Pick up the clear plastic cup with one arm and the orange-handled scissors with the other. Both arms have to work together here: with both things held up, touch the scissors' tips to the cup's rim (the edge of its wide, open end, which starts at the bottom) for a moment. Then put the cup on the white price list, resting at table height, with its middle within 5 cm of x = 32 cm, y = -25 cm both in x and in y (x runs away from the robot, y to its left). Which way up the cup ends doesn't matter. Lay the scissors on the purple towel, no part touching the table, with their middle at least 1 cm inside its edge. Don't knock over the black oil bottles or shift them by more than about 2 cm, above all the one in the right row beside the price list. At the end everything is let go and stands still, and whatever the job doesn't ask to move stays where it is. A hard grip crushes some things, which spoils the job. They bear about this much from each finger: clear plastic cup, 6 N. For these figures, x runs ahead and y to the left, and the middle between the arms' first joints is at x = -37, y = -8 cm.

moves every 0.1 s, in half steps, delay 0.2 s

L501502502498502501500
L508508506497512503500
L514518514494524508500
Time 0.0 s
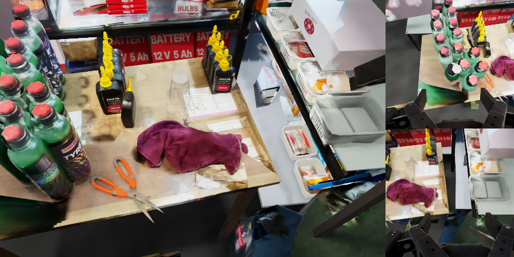C555 R585585336495588547599500512087 L404581318494586550600502509088

L524528522490538513500
L533540530487550516500
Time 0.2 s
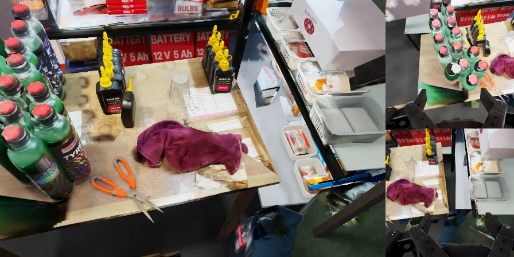C555 R585585336495588547599500512087 L405582319496587549600503502088

L544550534484560519500
L554558539483570520500
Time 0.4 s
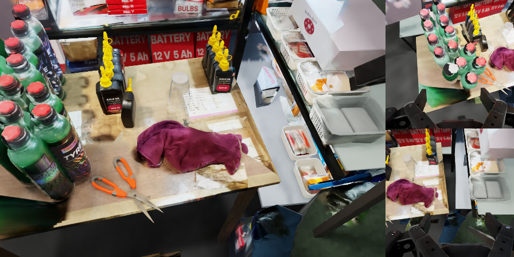C555 R585585336495588547599500512087 L408585321498589546599508488088

L563564541481578524500
L573572540482586525500
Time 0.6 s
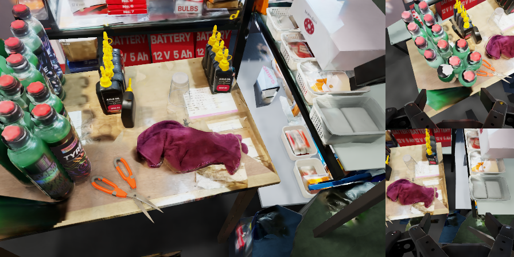C555 R585585336495588547599500512087 L412590324502591542594513467088

L583576540484592527500
L591580536484596527500
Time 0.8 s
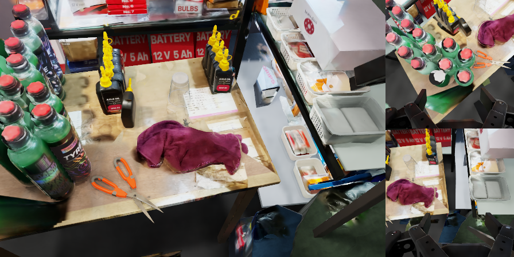C555 R585585336495588547599500512087 L419596328505594535580517443088

L598582532482598525500
L604584524482598525500
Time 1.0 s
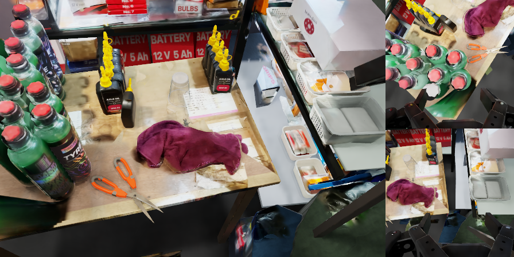C555 R585585336495588547599500512087 L427604332506596528558520421088

L606584517484598524500
L607582512485594523500
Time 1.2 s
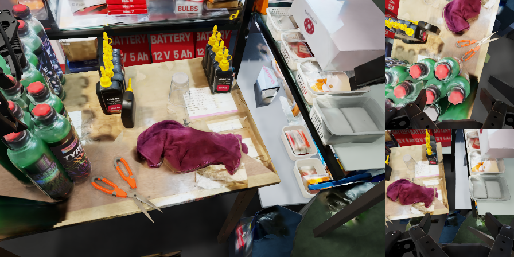C555 R585585336495588547599500512087 L436611334506598521529518406088

L603578504486590520500
L598572498486584517500
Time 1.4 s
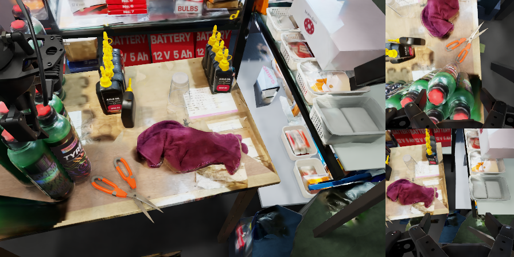C555 R585585336495588547599500512087 L446619335504599514498514401088

L589566493489576515500
L577558492490566513500
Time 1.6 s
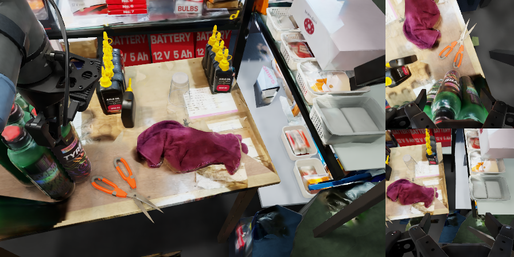C555 R585585336495588547599500512087 L455625335502600509471509405088

L563546491493554511500
L548534491494540508500
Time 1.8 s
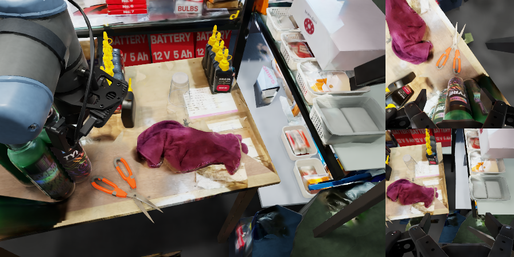C555 R585585336495588547599500512087 L462631335499600506450505413088

L529520494497524505500
L513512497497510503500
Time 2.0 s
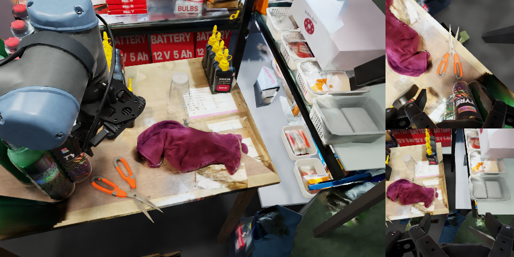C555 R585585336495588547599500512087 L467634334497600504438501422088

L503504500
hold
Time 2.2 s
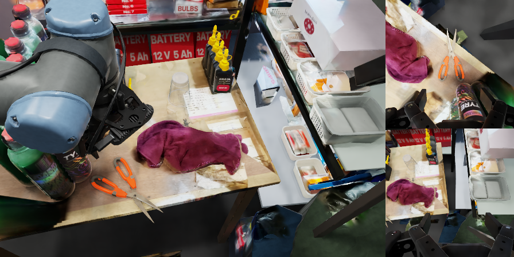C555 R585585336495588547599500512087 L469635333496600503435500424088

hold
hold
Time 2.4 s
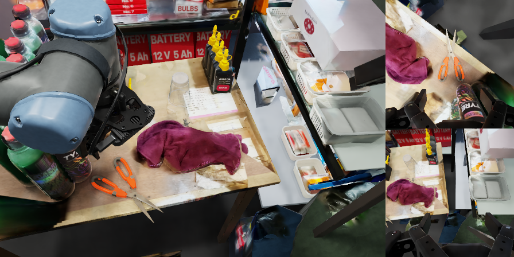C555 R585585336495588547599500512087 L469636333496600503435500424088

L501514504
L502554512
L503610519499500498500
L503660516497500497500
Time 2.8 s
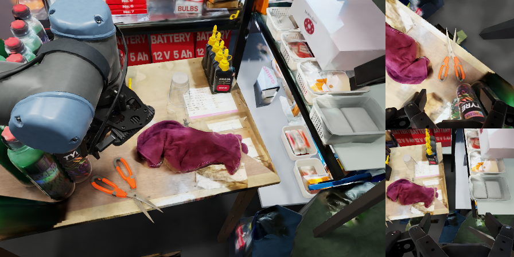C555 R585585336495588547599500512087 L469638334496600503435500424088

L501684504496500495500
L498688488496500495500
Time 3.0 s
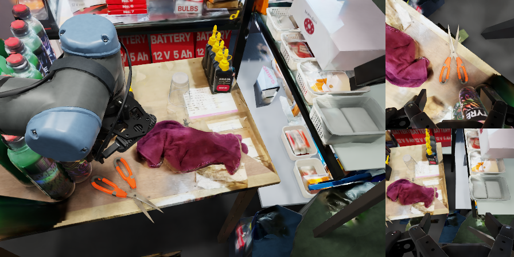C555 R585585336495588547599500512087 L469652336497600503435500424088

L497668474
L497636469497500497500
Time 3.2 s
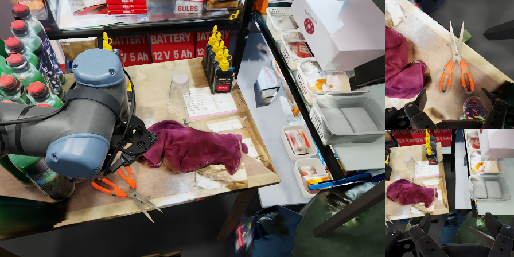C555 R585585336495588547599500512087 L469669336498600501435500424088

L499586474
L500540487
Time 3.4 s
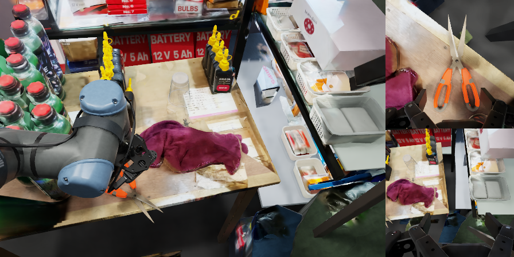C555 R585585336495588547599500512087 L469682333499600501435500424088

L500510494
hold
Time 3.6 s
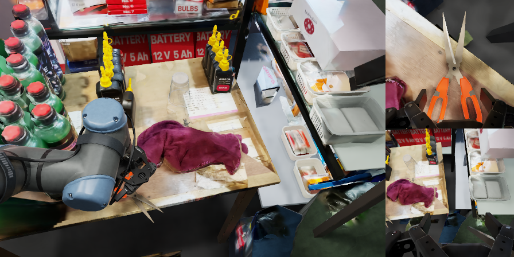C555 R585585336495588547599500512087 L469687332500600500435500424088

hold
hold
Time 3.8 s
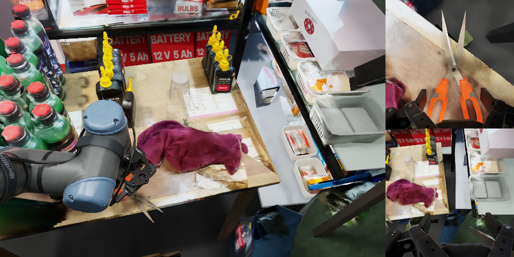C555 R585585336495588547599500512087 L469687331500600500435500424088

hold
R497500505499498498500
R486498520497492497500
R470498541495484491500
R450498565492474488500
R435504587489464483500
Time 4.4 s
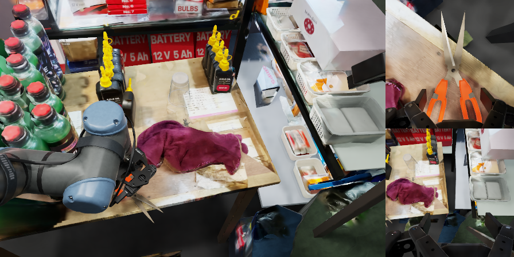C555 R583585339494589546599498516087 L469687331500600500435500424088

R420514607487458482500
R405526623486452480500
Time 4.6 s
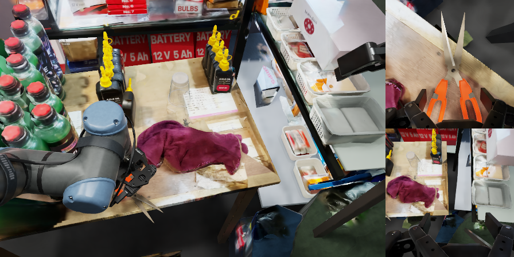C555 R577585346494590542596494526087 L469687331500600500435500424088

R392542636485446479500
R379560644482442479500
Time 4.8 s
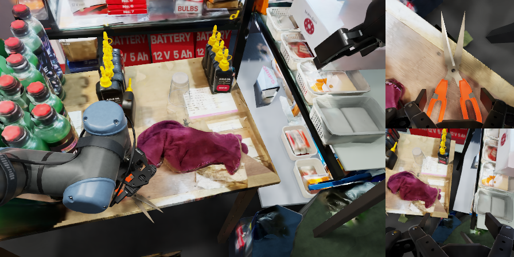C555 R569587357494592538591489540087 L469687331500600500435500424088

R370584647482438479500
R363606645482438481500
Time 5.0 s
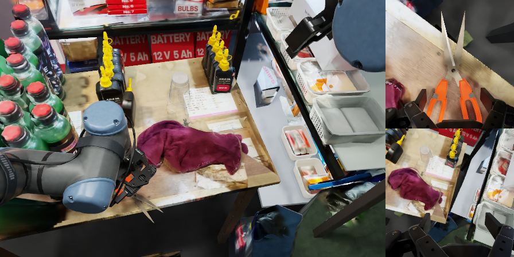C555 R559592370495595531581486557087 L469687331500600500435500424088

R362626640482436481500
R363644632481436484500
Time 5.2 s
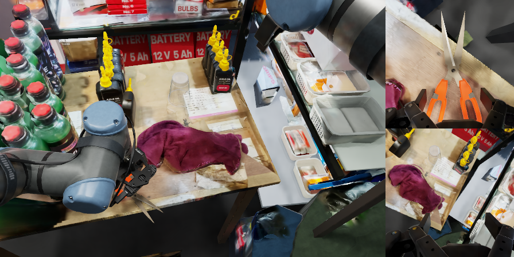C555 R546601383495597525567485572087 L469687331500600500435500424088

R367658618483438486500
R375668600483440489500
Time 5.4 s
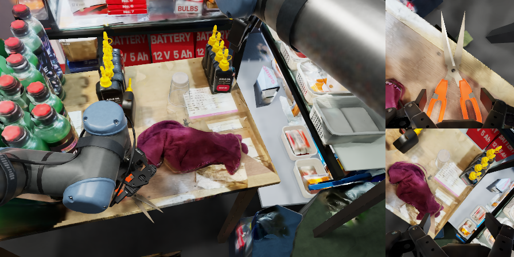C555 R534613396496598518551486585087 L469687331500600500435500424088

R387668583484446490500
R402662567484450493500
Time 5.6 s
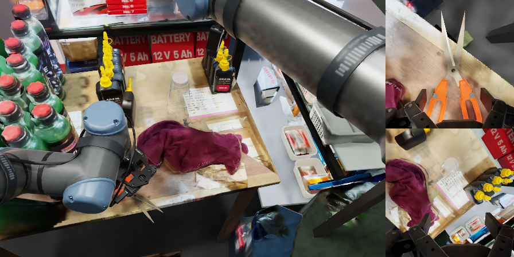C555 R522628405497599512533490594087 L469687331500600500435500424088

R416648553486458493500
R432628537489464496500
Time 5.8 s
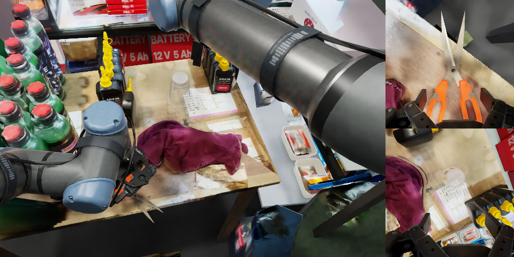C555 R513643412498600506517494598087 L469687331500600500435500424088

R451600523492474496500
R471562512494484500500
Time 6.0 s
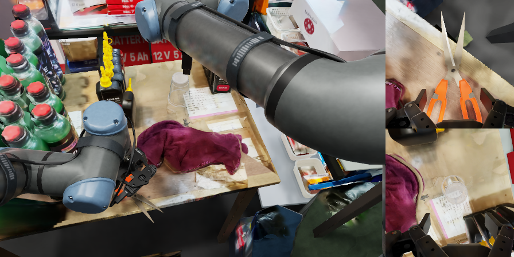C555 R506656416500600502505498600087 L469687331500600500435500424088

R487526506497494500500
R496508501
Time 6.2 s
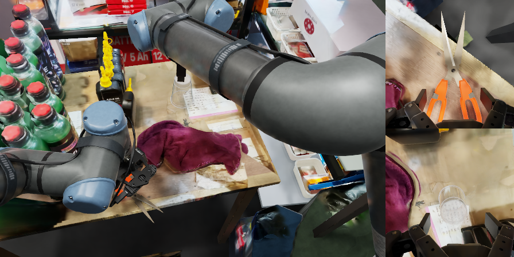C555 R503663417500600500499500600087 L469687331500600500435500424088

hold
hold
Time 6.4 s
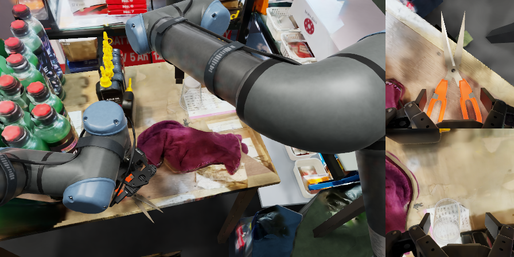C555 R503663417500600500498500600087 L469687331500600500435500424088

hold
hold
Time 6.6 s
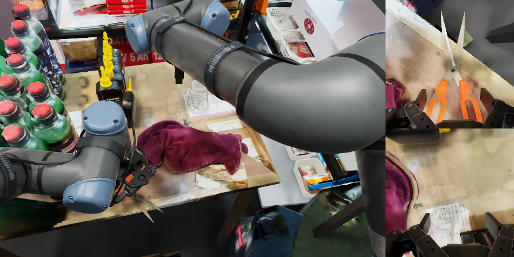C555 R503663417500600500498500600087 L469687331500600500435500424088

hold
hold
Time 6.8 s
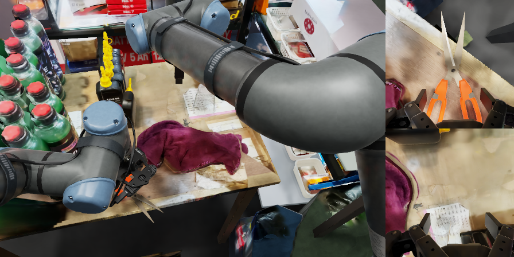C555 R503663417500600500498500600087 L469687331500600500435500424088

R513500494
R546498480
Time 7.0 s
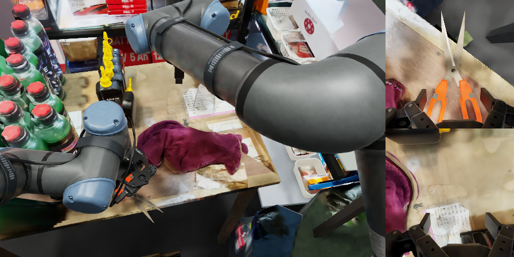C555 R503663417500600500498500600087 L469687331500600500435500424088

R584496457
R608492442
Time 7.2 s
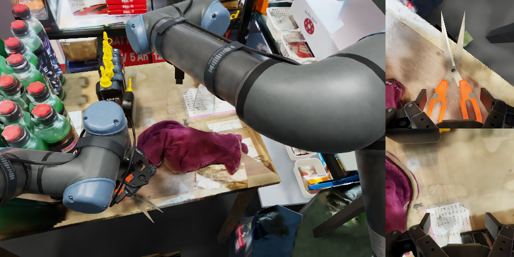C555 R505664416500600499498501600087 L469687331500600500435500424088

R606496439
R578498453
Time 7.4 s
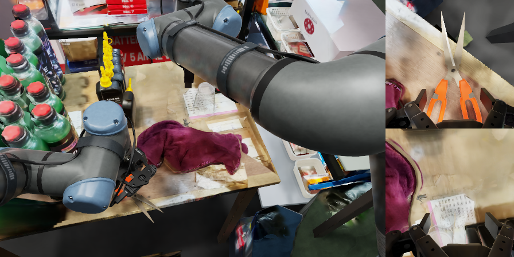C555 R515664411500600499499501600087 L469687331500600500435500424088

R537496476
R509496495
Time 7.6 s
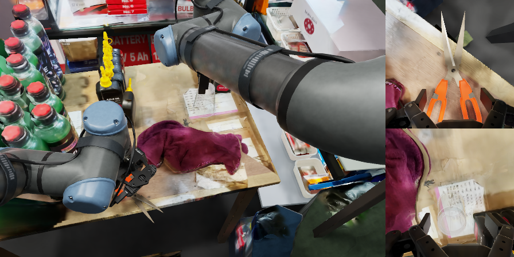C555 R523664406500600499499501600087 L469687331500600500435500424088

R501494502
R500496500
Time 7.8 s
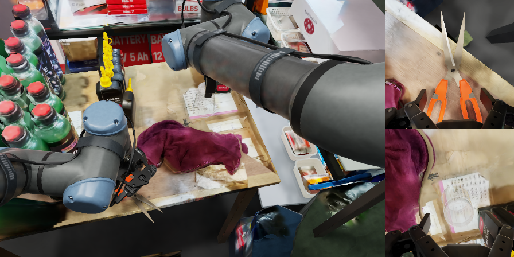C555 R525664405500600500499500600087 L469687331500600500435500424088

hold
hold
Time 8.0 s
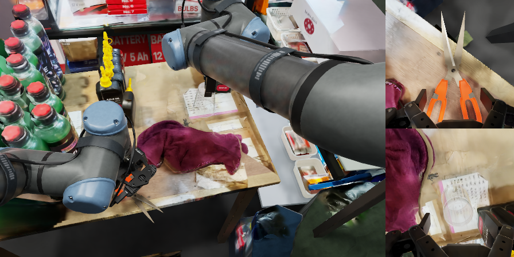C555 R525664405500600500499500600087 L469687331500600500435500424088

hold
hold
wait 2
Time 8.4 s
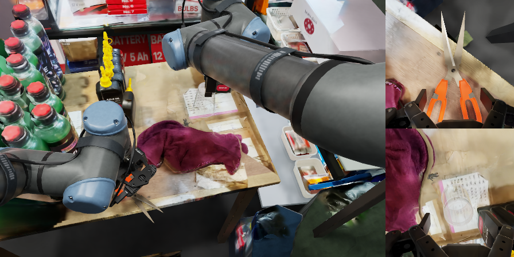C555 R524664405500600500498500600087 L469687331500600500435500424088

hold
R500506503 L497506503
R500512503 L495510504
R498516504 L494514502
R500518503 L496514501
R501518502 L497512500
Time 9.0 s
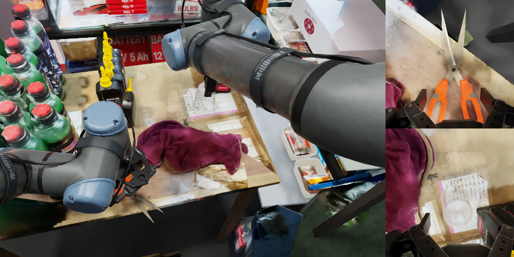C555 R524664405500600500498500600087 L469688332500600501435500424088

R501516502 L498512501
R503516500 L499510498
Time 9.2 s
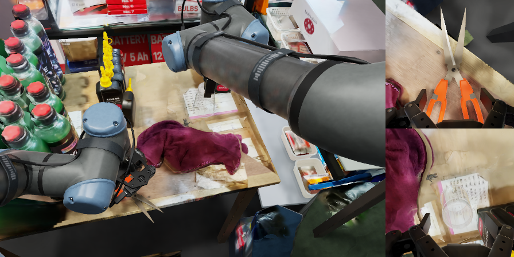C555 R524665406500600500498500600087 L468689332500600501435500424088

R503514500 L499508498
R502514499 L499504498499500498481
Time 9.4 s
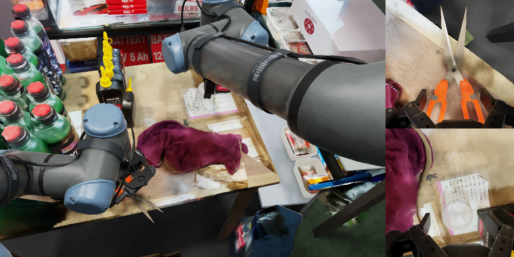C555 R524666406500600500498500600087 L468690332500600501435500424088

R502512499 L498502501499500498481
R500512500 L498500501497500500482
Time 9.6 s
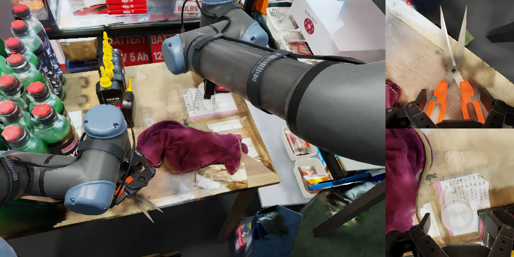C555 R524667406500600500498500600087 L468690332500600501435500424086

R500512500
R500514500
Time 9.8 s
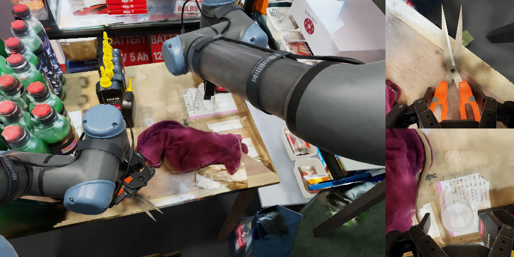C555 R524668406500600500498500600087 L468691332500600500435500424069

R502510499 L500500500
R502510499499500498472 L500498500500500500492
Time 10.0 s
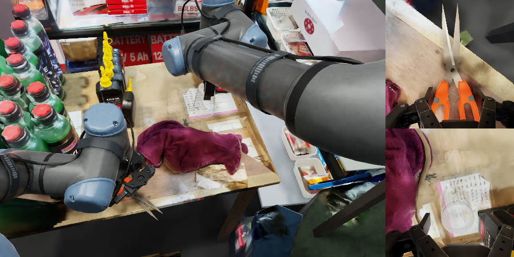C555 R524668406500600500498500600087 L468690332500600499435499424069

R502510499499500498472 L500498500500500500492
R501510502499500498473 L500496500500500500493
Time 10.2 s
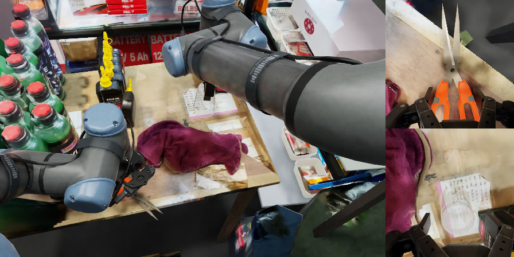C555 R524669406500600500498500600086 L468690332500600499435499424068

R501510502500500500490
R501510502 L500496500
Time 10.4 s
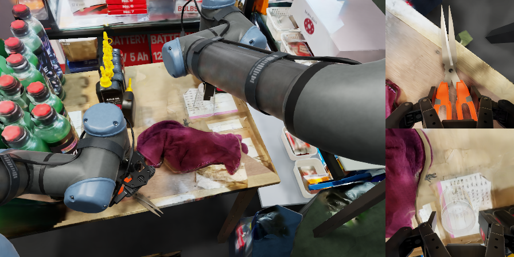C555 R524669406500600500498500600059 L468690332500600499435499424060

R500508500
R500508500 L500498500502500499460
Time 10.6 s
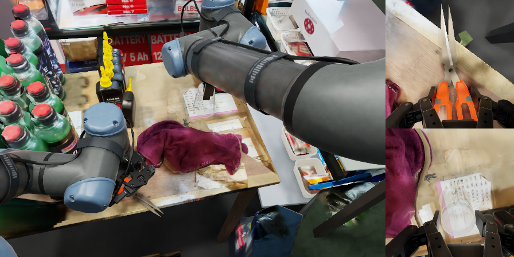C555 R524670406500600500498500600059 L468690332500600499435499424060

R502510499 L500498500500500500460
R502512499 L500498500500500500460
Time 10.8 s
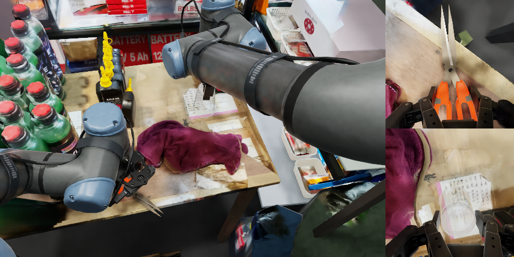C555 R524670406500600500498500600059 L468690332500600499435500424059

R502512499 L500500500500500500460
R500508500 L500500500500500500460
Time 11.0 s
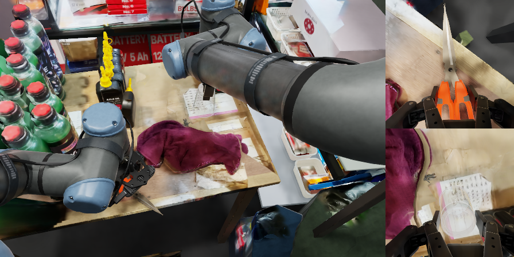C555 R524670406500600500498500600059 L468690332500600499435499424053

R500506500 L500500500500500500460
R500506500
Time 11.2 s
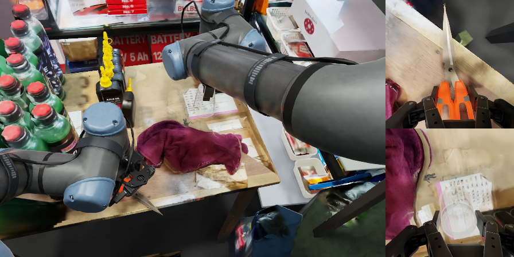C555 R524671406500600500498500600059 L468690332500600500434500424053

R500506500
hold
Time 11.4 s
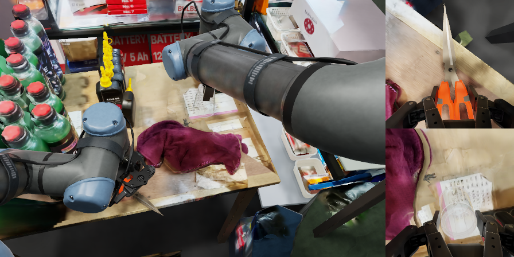C555 R524671406500600500498500600059 L468690332500600499435499424053

hold
hold
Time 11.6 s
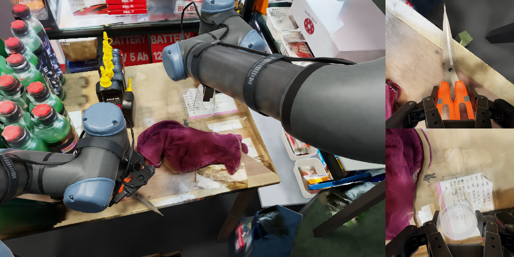C555 R524672406500600500498500600059 L468690332500600499435499424053

R500504500
R500508500
R501510502
R502508499
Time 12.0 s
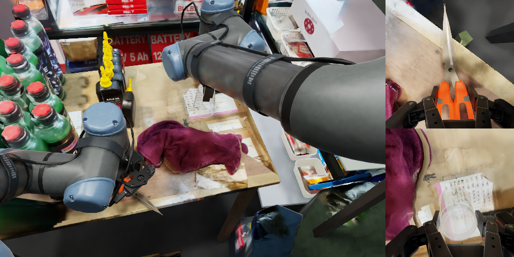C555 R524672406500600500498500600059 L468690332500600499435499424053

R502504499
hold
